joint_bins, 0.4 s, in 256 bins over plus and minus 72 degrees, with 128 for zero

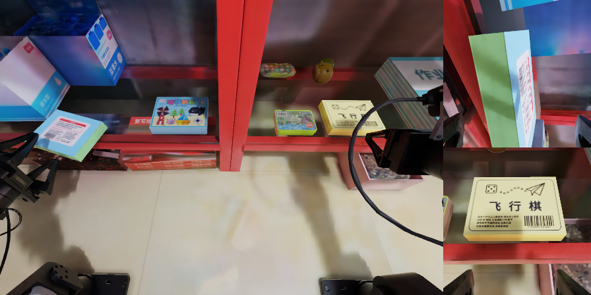R joints 6 48 53 -44 5 4, 270 -306 79, 78 0 -63, 0 -100 0, 60. L joints 46 40 18 3 54 -66, 256 393 29, 97 -15 -19, 16 -17 97, 84. Camera 62 7 375, 52 1 -85, 2 -100 0

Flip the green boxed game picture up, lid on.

128 128 128 128 128 128 155 120 135 126 143 121 117 217
